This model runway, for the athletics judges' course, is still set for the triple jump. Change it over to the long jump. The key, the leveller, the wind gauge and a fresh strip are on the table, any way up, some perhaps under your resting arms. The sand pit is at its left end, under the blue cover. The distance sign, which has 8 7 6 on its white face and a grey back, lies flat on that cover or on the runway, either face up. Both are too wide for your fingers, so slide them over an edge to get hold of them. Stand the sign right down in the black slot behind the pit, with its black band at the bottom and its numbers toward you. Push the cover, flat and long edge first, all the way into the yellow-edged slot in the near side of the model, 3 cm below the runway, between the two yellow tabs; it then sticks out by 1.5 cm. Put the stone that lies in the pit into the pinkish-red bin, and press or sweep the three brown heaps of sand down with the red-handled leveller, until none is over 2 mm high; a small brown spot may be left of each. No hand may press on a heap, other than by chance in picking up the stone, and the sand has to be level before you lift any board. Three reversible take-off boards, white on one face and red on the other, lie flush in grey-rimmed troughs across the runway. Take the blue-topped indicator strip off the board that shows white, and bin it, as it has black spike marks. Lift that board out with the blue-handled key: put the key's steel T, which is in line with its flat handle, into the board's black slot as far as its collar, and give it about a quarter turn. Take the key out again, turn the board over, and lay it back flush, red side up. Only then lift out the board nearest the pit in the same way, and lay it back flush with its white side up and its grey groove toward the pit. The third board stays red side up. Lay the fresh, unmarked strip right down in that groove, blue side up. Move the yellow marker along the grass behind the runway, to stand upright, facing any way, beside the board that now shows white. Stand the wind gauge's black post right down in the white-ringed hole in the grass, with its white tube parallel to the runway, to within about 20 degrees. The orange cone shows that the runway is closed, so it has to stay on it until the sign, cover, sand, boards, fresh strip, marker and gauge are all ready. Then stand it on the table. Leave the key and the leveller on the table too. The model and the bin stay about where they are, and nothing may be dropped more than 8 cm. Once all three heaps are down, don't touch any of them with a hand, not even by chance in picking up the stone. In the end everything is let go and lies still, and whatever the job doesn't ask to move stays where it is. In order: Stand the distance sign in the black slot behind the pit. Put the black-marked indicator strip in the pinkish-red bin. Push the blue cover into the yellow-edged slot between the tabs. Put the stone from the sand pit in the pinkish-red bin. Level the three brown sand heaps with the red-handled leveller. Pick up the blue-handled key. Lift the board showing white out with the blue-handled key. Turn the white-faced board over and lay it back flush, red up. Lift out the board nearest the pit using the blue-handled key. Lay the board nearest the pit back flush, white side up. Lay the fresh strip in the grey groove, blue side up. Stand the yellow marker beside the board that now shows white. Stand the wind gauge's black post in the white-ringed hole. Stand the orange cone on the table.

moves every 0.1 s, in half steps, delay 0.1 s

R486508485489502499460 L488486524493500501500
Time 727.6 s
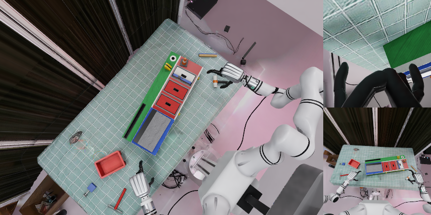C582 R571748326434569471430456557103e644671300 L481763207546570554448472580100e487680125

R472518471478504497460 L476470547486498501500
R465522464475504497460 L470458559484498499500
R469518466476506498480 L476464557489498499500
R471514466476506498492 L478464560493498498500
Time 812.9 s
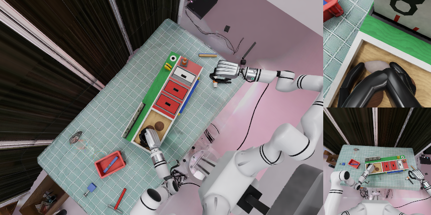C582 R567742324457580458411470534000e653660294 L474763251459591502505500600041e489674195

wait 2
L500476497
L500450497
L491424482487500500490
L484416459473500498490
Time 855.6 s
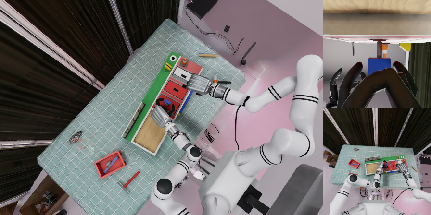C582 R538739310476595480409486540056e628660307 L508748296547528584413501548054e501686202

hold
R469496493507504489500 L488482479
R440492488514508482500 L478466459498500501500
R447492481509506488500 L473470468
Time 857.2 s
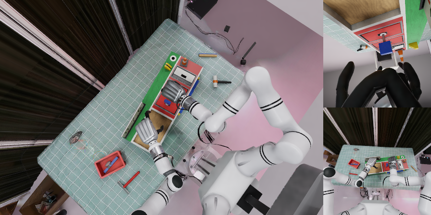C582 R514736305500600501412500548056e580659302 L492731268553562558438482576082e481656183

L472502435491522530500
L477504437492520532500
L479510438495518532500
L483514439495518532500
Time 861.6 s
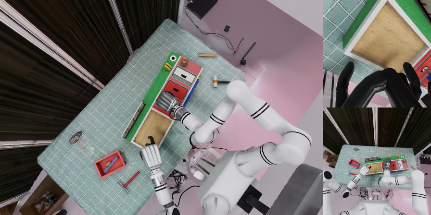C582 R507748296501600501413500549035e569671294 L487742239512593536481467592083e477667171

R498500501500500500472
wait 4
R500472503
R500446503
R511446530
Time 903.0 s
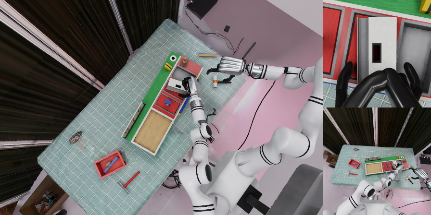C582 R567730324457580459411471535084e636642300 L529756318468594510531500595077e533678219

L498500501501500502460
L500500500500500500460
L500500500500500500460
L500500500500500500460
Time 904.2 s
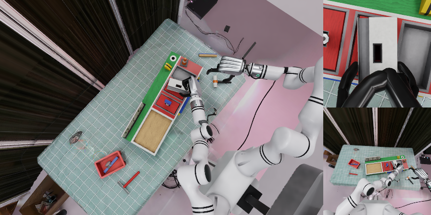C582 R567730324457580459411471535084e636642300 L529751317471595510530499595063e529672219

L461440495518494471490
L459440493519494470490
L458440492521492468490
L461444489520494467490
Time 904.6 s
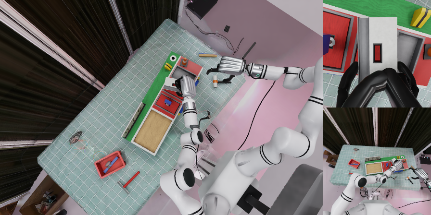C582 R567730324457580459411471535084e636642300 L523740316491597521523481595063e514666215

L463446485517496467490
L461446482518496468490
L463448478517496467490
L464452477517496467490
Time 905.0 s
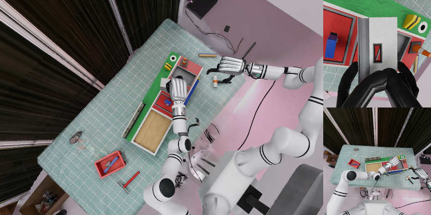C582 R567730324457580459411471535084e636642300 L515729311518592534512464592063e497666205

L465456474517498467490
L469460471516500465490
R475498487489502509500 L471468469511500469490
R448494475479506516500 L474472470511500471490
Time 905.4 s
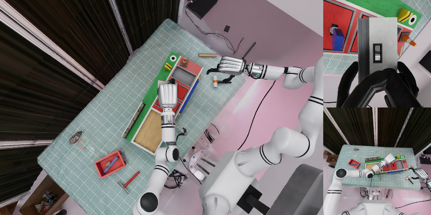C582 R566730323456579457412470536084e635643301 L510722306541581543500453588063e487669194

R445492475481506515500 L482480476507500479490
R446492476481506515500 L482482476507500479490
R441492473478508517500 L486480473509502473490
R448492475481506515500 L482486476507500479490
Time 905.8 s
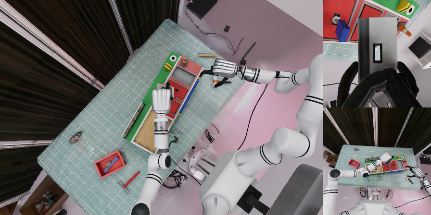C582 R556728318446568450417466544084e634646303 L507718301554571546492450586063e483672186

R447492478481506515500 L484488477505500481490
R439492474478508517500 L489486473506502472490
R446494473481506515500 L487490477506502478490
R448494475481506515500 L486494478505500481490
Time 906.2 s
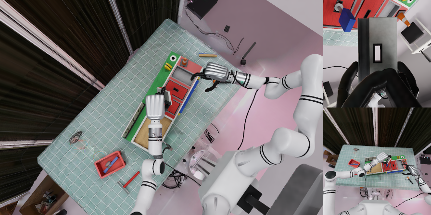C582 R544727312436552443423464553084e631653306 L504716295567557548483449584063e480675178

R439492474478508517500 L487492477505500474490
R445490475481506515500 L485494481504500479490
R446490476481506515500 L485496481504500479490
R439490474478508517500 L488496479505500474490
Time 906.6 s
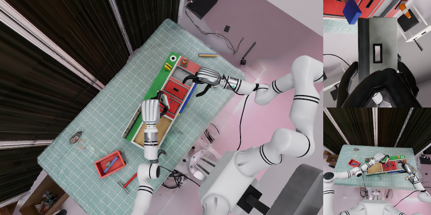C582 R535726308430539441429464561084e628660307 L503716291576544548475451584063e479677174

R448492472479506516500 L487500483502498480490
R448492475479506516500 L492500486504498479490
R443490476479508516500 L493498488505500474490
R448490475482506516500 L493502488504500479490
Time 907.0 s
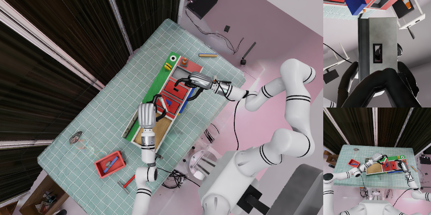C582 R524724303423522440436466569084e624670308 L501715288582528550466455582063e479679171

R457492480485504514500e482548496 L494500492505498484490
R462494484487504510500 L495498494505498484490
R466496486489504509500 L496500495502500486490
R473498488491504507500 L496498495501500489490
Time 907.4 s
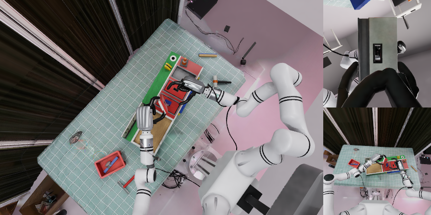C582 R515723299420509441441468574084e619679308 L500716286585515551459458581063e480682170

R478496492492504506500 L498498497504498492490
R484496495494502505500 L496498498502498493490
R485496497495502504500 L499500498502500493490
R492498499
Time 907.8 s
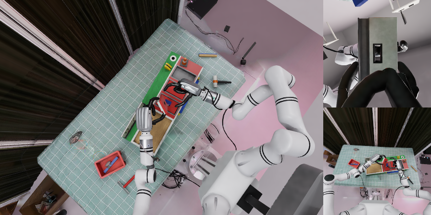C582 R511722297419503442444470577084e617683307 L499716285585509551456460581063e480683170

R496498498 L496500498503498485490
L492498496505498468490
L489502496506496462490
L490502497507496464490
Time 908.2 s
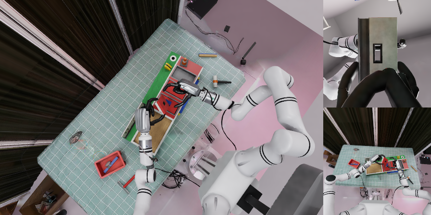C582 R511722296418502442444470578084e616684307 L498716285585491553448468579063e481686170

L494500499505498481490
hold
L500496500
hold
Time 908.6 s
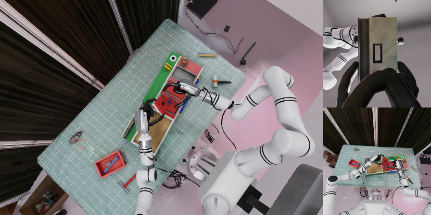C582 R511722296418502442444470578084e616684307 L497717285583483553444471578063e482688171

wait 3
R487500493498500501500
R476502486
R475504484496500501500
R480504488
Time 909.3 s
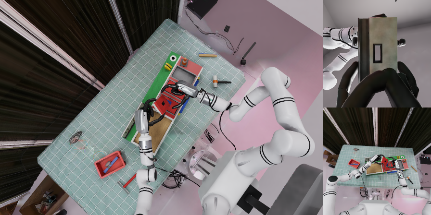C582 R507722294418501442445471578084e613686306 L497716285583483553444471578063e483689171

R488502494
R491500495
R491500495
R488500491
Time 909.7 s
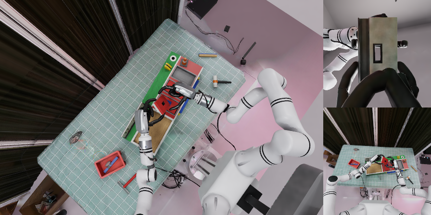C582 R505723293418500442445472578084e611687306 L497716285583483553444470578063e483689171

R487500493
R487500493
R492500496
R497500500500500500460
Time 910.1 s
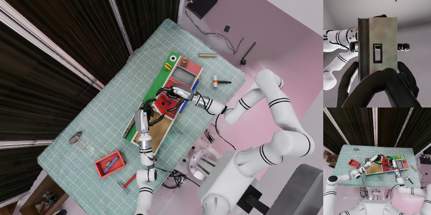C582 R502722291418500442444472578084e609688305 L497716285583483553444470578063e483689171

R501502502500500500460
R501502502500500500460
R500502500500500500460
R500502500500500500460
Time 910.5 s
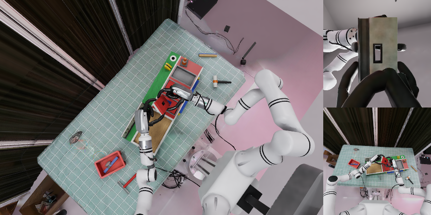C582 R502722291418500442445472578063e609688305 L497716285583483553444470578063e483689171

R500502500500500500460
hold
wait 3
L500500500500500497531
L500500500500500497531
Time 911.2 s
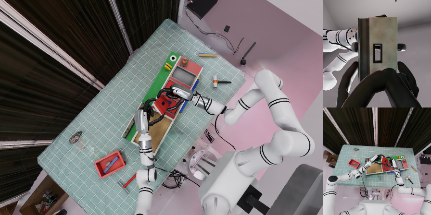C582 R502723291418500442445472578063e609689305 L497716285583483553444471578064e482688170

L475504484500500500525
L450512468500500503506
L456512473
R509498528497506487490 L479516473494498515500
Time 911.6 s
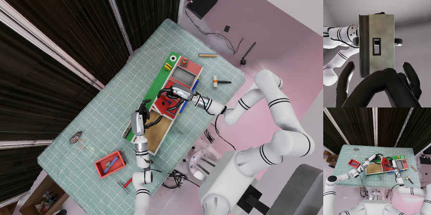C582 R503723291418500442444472578063e609686306 L490717281583483553444470577082e481687168

R520498555495512471490 L489520466488498524500
R523496568494518466490 L485524458485496529500
R519498561493518468490 L490524457485494532500
R518504552494520469490 L494524459485494532500
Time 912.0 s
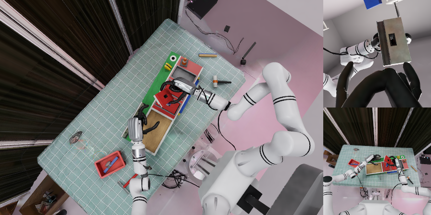C582 R506724301415514449448485584063e610676309 L490721275583502555449466579082e479683163

R515504552495522471490 L491524459483496531500
R514508545494524472490 L491522459485496532500
R513510543495526471490 L492524458485496532500e496482455
R513514536495528471490 L495524458485496529500
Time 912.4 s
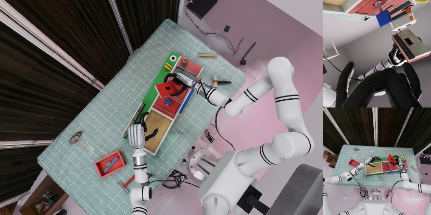C582 R510727311413534464462500592063e603663309 L489726266577532556457462582082e477677154

R510514533495528474490 L494522459486494531500
R512518529496528475490 L494522459485494532500
R512520526496530475490 L495522458485494529500
R513524520496530475490 L494522459485496529500
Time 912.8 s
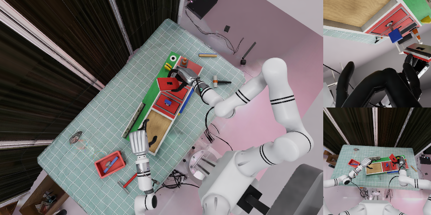C582 R512730317415548478479508597063e594658307 L488729259566553554463460584082e477674147

R513526520496530475490 L495524458485496529500
R518530519497530477490 L495522458486494531500
R519530518496530478490 L495524458486494531500
R523534517496530475490 L497524460485494529500
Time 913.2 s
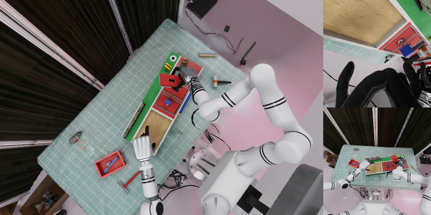C582 R515736322422562494502512599063e582659303 L487734251549572549471460587082e477672143

R523534520497530477490 L497524460485494529500
R528536519499528476490 L497522460485494529500
R533536523500530474490 L497524460486496531500
R538536526502528476490 L501522462486496528500
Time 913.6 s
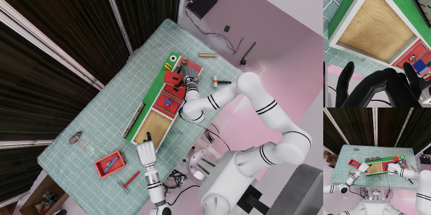C582 R521743326434575508524511596063e573663298 L486738243527587542478463590082e478673142

R536534523501524479490 L500522464488496524500
R528526519501518484490 L500516474491496517500
R521518514501512489490 L500510487496498508500
R519514515503510490490 L502504496
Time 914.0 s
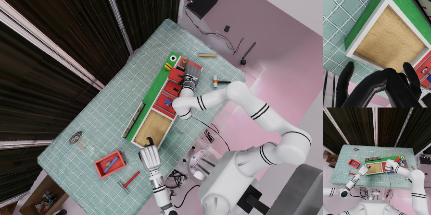C582 R528750331447583518541506591063e567669292 L486741237511593536481467592082e478676142

R518512514503508490490
R513508510502508493490
R511506507501506494490
R509506505501504494490
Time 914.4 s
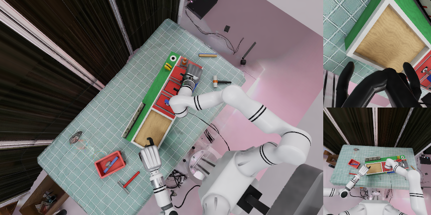C582 R531752333453585521545503589063e565672290 L486742237511593536481467592082e479676142

R508506507502504496490
R508506507502504496490
R508504507502504496490
R504502505
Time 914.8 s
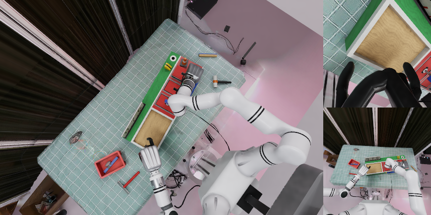C582 R533753335456587523548501588063e564673288 L486742237511593536481467592082e479676141

hold
hold
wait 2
R498508501
R498514501
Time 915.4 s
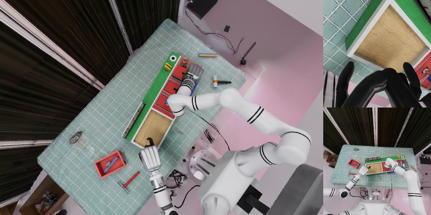C582 R533754335457587524549500587063e563674288 L486742237511593536481467592083e479676141

R500514500
R501508502
R501504502
R500506503
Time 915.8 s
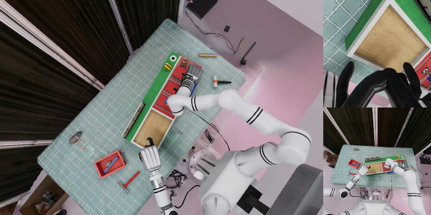C582 R533756335457587524548500587063e563676287 L486742237511593536481467592083e479676141

R501510502
R500512500
R501514502
R501508502
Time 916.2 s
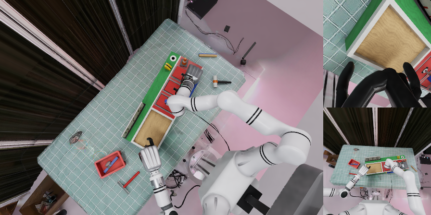C582 R533758335457587524549500587063e563677286 L486742237511593536481467592083e479676141

hold
hold
hold
R501498502500502500523
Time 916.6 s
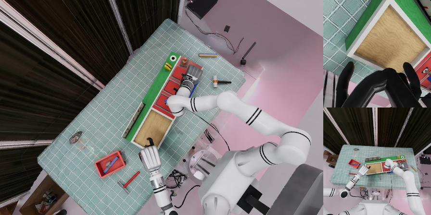C582 R533758335457587524548500588063e563678286 L486742237511593536481467592083e479676141

R501496502500502500523
R500494500500500500518
R499494498500500500506
R508466497
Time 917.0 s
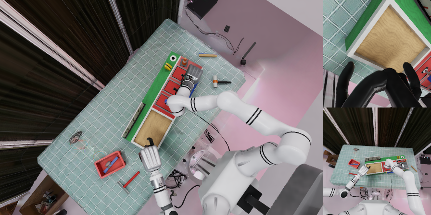C582 R533758335457587524549500587073e563676287 L486742237511593536481467592083e479676141

R515440491500498500500
R509444488501486494481
R498466484503476490481
R488482479504468489491
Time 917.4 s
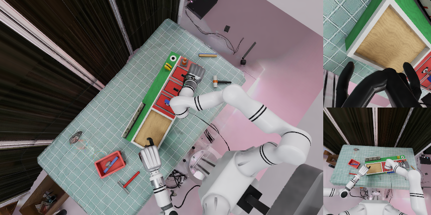C582 R534749332458589520540498592059e565670291 L486742237511593536481467592083e479676141

R484484479506466488500
R481484479505464486500
R480484480503464488500
R481484482504464489500
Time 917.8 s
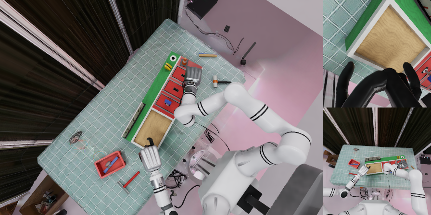C582 R531747327463592512515493599059e566667291 L486742237511593536481467592083e479676141

R480484480504464489500
R481484479506464488500
R480484480506464488500
R480486478503464488500
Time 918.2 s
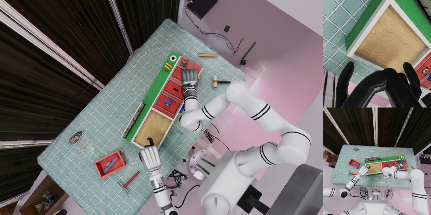C582 R528745322469595506489490599059e566664292 L486742237511593536481467592083e479676141

R478486479504464489500
R480484480504464489500
R481486479504464489500
R478484479504466489500
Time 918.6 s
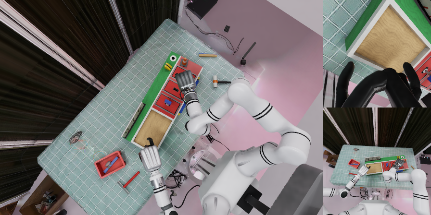C582 R524743318475597502466490593059e567660292 L486742237511593536481467592083e479676141

R480486478505464486500
R478484479504464489500
R480484478504464489500
R480484478504464489500
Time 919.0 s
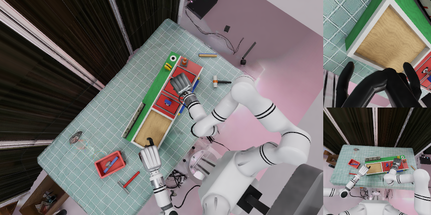C582 R521740312486599499440492580059e568655293 L486742237511593536481467592083e479676141

R480486478504464489500
R486490488502480493500
R487490490501482494500
R487490487502478493500
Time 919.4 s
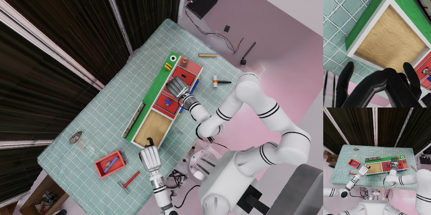C582 R518738309493600499426495567059e570651293 L486742237511593536481467592083e479676141

R487490487502478493500
R492494493502488496500
R492494493502490496500
R493494491502486496500
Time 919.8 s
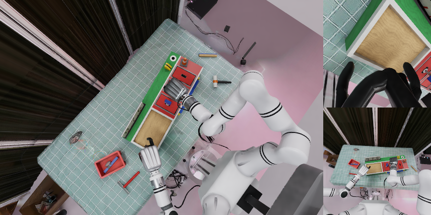C582 R516737307496600500419497559059e571648294 L486742237511593536481467592083e479676141

R489490489502482496500
R491490492504482495500
R494494495502488496500
R495496496
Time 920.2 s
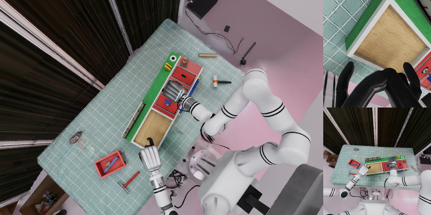C582 R515736305500600501413500549059e573646294 L486742237511593536481467592083e479676141

R497496500
hold
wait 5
R484516482
R471528466
